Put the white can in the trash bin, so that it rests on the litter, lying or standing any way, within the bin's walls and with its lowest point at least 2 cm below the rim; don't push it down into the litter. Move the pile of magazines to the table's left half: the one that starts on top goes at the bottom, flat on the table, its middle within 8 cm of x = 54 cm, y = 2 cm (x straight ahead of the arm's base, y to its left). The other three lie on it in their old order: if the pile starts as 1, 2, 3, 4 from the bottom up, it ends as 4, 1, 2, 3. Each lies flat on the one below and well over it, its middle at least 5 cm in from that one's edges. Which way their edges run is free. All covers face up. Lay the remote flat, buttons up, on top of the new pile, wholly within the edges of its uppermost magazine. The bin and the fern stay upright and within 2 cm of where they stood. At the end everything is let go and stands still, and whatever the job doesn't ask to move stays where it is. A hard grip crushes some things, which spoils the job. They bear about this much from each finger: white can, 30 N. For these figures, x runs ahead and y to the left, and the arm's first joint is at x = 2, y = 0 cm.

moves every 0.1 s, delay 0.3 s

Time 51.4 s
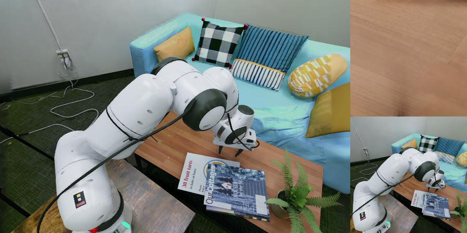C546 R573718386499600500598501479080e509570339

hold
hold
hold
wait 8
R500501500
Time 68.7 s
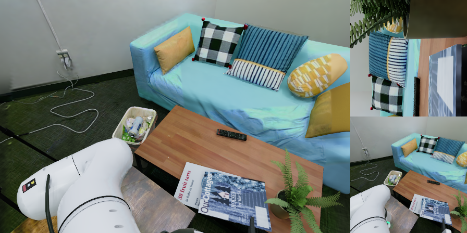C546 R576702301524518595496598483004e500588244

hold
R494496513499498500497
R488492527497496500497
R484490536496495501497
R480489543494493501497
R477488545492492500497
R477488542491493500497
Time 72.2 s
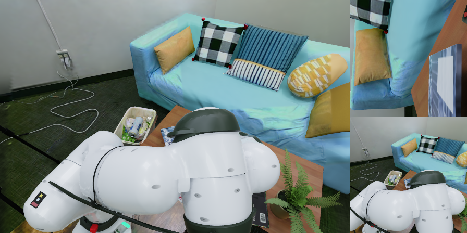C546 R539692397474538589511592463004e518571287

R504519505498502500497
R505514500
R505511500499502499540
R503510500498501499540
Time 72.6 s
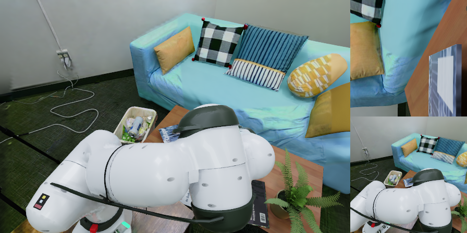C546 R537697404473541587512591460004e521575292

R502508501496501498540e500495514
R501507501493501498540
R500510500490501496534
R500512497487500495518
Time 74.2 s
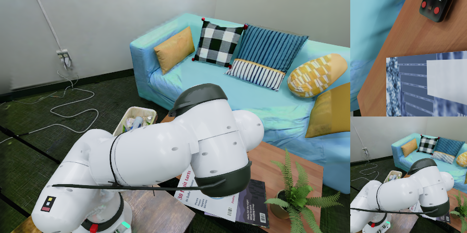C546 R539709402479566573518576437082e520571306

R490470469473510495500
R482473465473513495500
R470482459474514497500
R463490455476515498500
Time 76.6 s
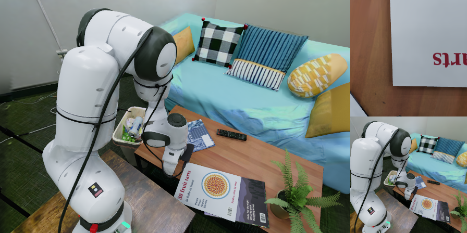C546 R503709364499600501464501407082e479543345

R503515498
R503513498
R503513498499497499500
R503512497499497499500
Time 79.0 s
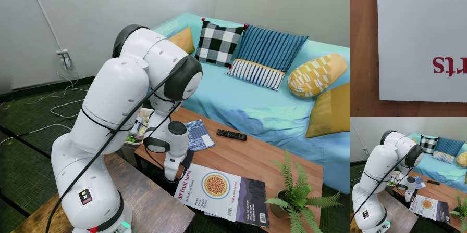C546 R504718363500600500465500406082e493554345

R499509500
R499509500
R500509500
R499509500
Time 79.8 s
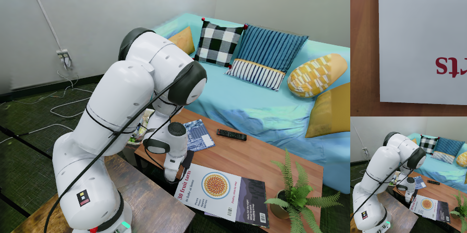C546 R504720363501600501466501406082e495556345

hold
R502499499
R504498498
R511498495
R517498492499502501500
R522498491
R523498491
R500500500500500500500
R500500500
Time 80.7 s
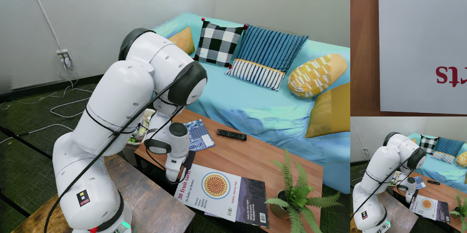C546 R507719362501600501466501406082e496556344

R492500502
R493501501
R494501499
R501500495
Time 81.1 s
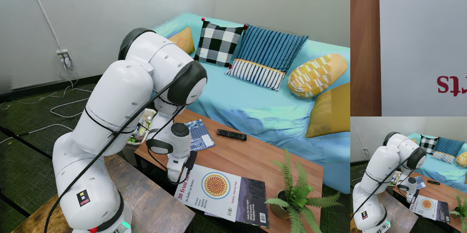C546 R508719362502600501466501406082e496555344

R508500492499501501500
R514499489
R518499488499501502500
R500500500500500500500
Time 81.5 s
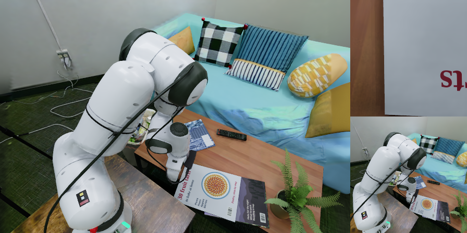C546 R508719363502600501466502406082e496556344

R500500500
R495500502
R496501500
R498501498
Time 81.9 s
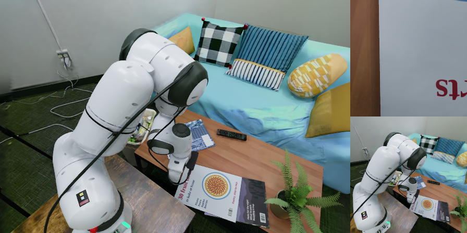C546 R509719362502600501465501406082e496556343

R504500494
R511499491499501501500
R517499489e489493505
R520498488498501502500
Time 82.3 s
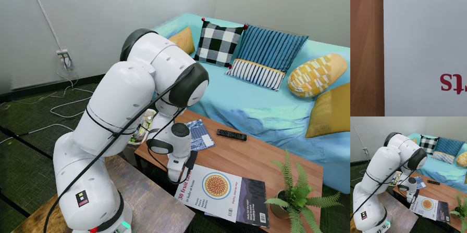C546 R509719362502600501466502406082e496556343

R523498488498501502500e485492509
R500500500500500500500
R500500500
R496500502
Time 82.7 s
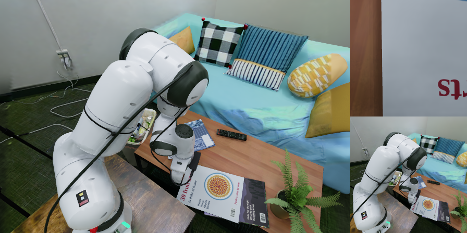C546 R512719361502600501466502406082e496555342

R497501498
R498501496
R498500496
R497500497
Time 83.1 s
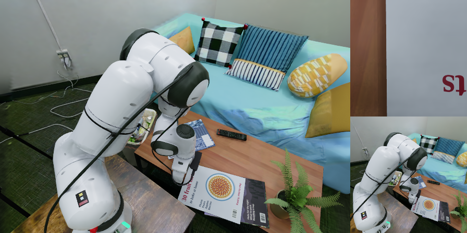C546 R513719361502600502466503406082e497555342

R497500497
R497500497
R498500498
R499500498
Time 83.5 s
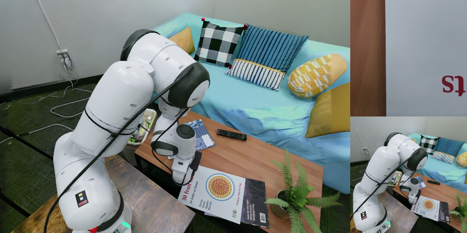C546 R513719361502600502466503406082e497555342

hold
hold
hold
hold
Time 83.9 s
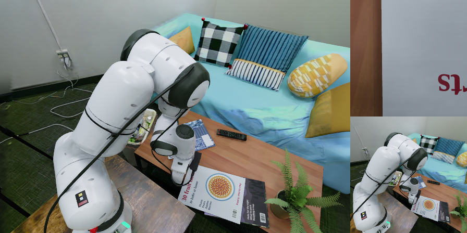C546 R513719360502600502466502406082e497555342

R500498500499501501500
R500496500
R500495501498501502500
R500492504
R507492501
R513493499
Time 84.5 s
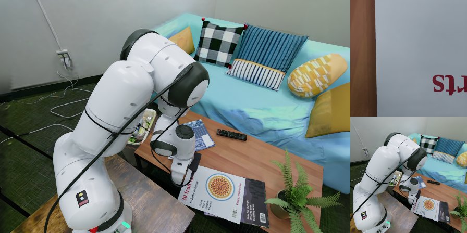C546 R513720359502600500465501406082e496555343

R519493497
R523494497
R525494497
R525493497501498501500
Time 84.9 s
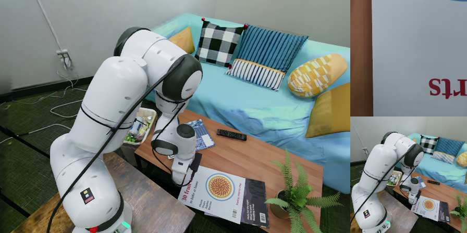C546 R514719358501600498465499406082e493554345

R525494498501497501500
R525494498501497501500
R525494498501497501500
R525494498501497501500
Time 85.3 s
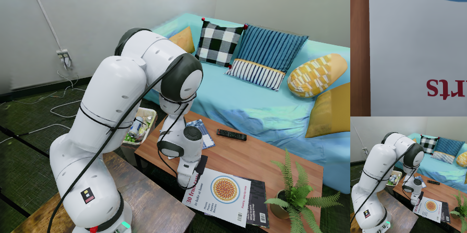C546 R520719355500600498464499407082e493554345

R525494498501497501500
R525494498501497501500
R525494498501497501500
R526495498501497500500
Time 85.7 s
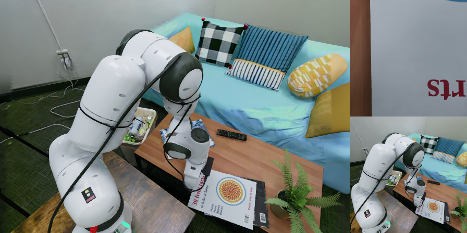C546 R526719353500600498465499406082e494554344

R526495498500496500500
R525496498500496501500
R519497499500497501500
R513498501
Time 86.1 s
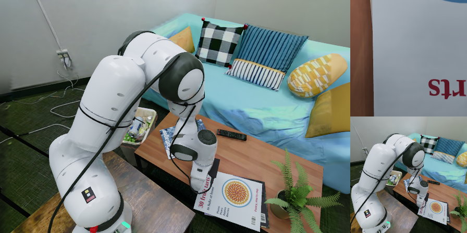C546 R532719351501600499466499406082e494554343

R506479502501498501500
R502460501502498502500
R504454489508498504493
R505453477513498505493
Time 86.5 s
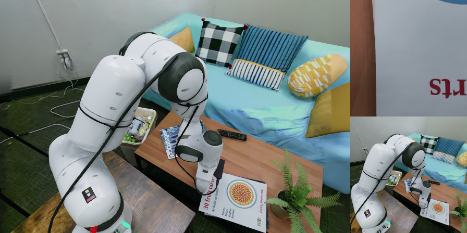C546 R537718350501600499467499406082e495553342

R502461475514499506500
R504468466516499507492
R505473465518499507492
R504478473517498506500
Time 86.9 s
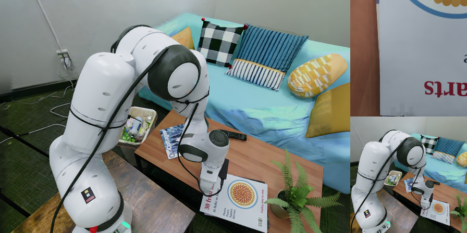C546 R539710346498600504469504405075e493548337

R506479472518498504493
R509480471520498503493
R509482479517499502500
R513484475518499500500
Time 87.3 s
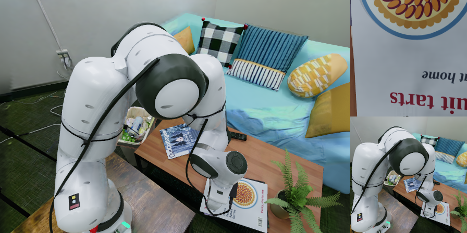C546 R541705333491598519469515406066e495543322

R515485472520499498500
R513488480516499498500
R515492474516500495500
R516497471517500493500
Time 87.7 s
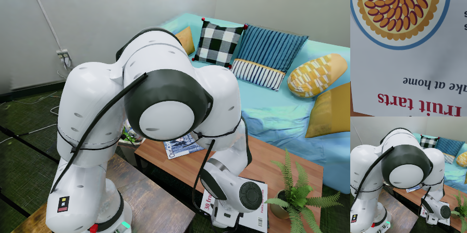C546 R542702324489593535469530410061e497542312

R518502468519500489500
R520506463521500487500
R516506472515500490500
R516506474514501490500
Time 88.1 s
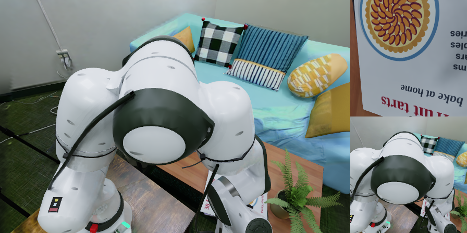C546 R546700316494587550472546416061e498542303

R515505479513500491500
R516504481513500491500
R513503485510500493500
R511503485509500494500
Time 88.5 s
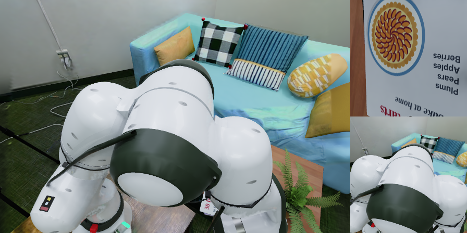C546 R549702306504578563477562425061e502547292

R510502487508500495500
R509501488507500495500
R509500488507500496500
R508500489507500496500
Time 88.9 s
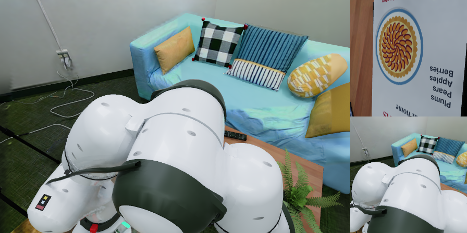C546 R552703301510571570482570431061e505551286

R507500489506500496500
R506500489506500496500
R506500490506500497500
R505499493505500498500
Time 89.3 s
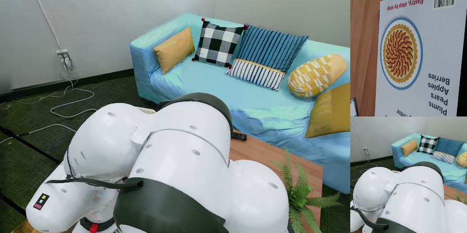C546 R553704299513567573486575435061e506553282

R504499495503500499500
R502498497
R502497498
R502497498
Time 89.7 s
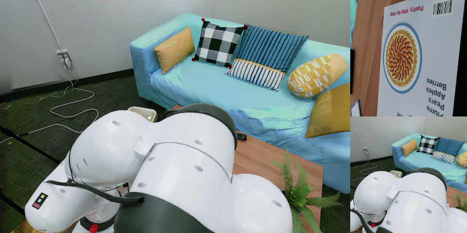C546 R554705296515563576488577438061e507556279

R502497498
R501498498
hold
hold
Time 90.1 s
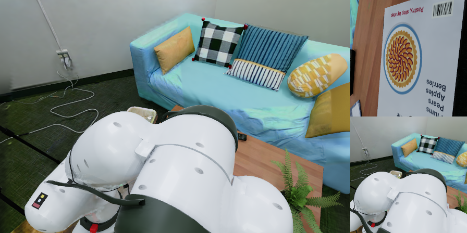C546 R555704296516563576488578438061e507556279

hold
hold
hold
hold
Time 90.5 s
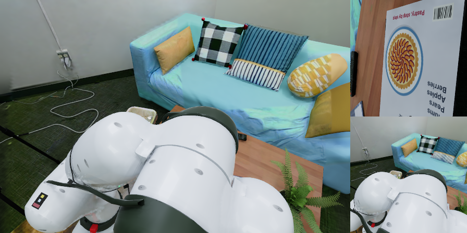C546 R555704295516562577488579439061e507556278

hold
hold
hold
hold
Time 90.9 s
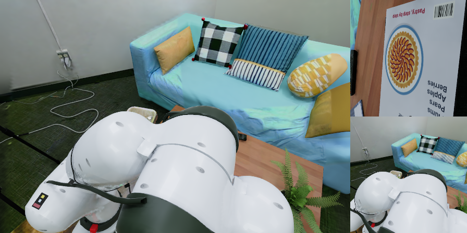C546 R555704296515562577489578439061e507557279

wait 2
R500506502508500499500
R501512503515500498500
R501520503521500496500
R501526500525500495500
R502530500526500493500
R504530501527500492500
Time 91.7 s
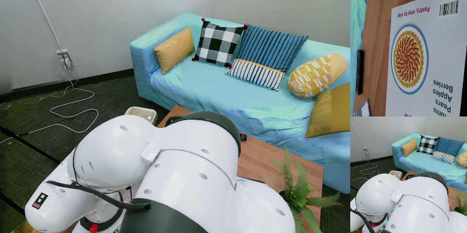C546 R555704298515556581488583445061e509560277

R507529503527500491500
R508527504527500491500
R509526504527501491500
R510526504527501491500
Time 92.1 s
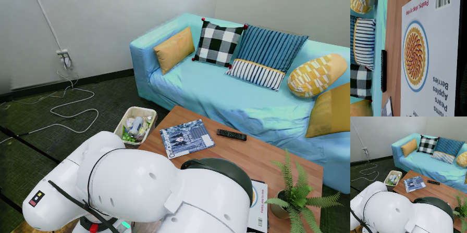C546 R554711298517534592490594467061e513577266

R511518511520501492500
R512511518513501493500
R514502525507501495500
R515494529503500495500
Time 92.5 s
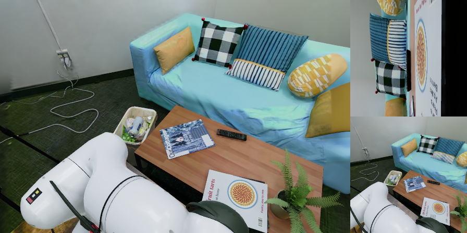C546 R554718300518509598494599492061e513598257

R515491530501500496500
R514493531500501497500
R511494525499502497500
R508493518499503498500
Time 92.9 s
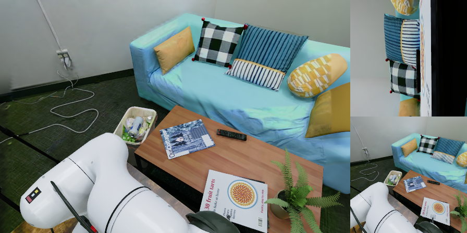C546 R556721307518500598497600501061e513607256

R506493510498504498460
R506493504498504498460
R506493502498504498460
R506493502498504498472
